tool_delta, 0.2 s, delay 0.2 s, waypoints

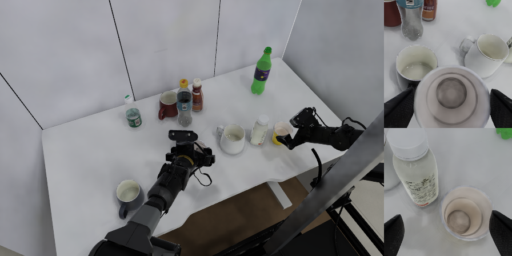R 349 800 573, -44 68 58, 75 -7 66, 84. L 12 730 448, 26 63 73, 97 -19 -17, 73. Camera 921, 0 81 59, 100 0 0

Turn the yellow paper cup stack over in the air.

R534458494513519465501 L545545518481531493498
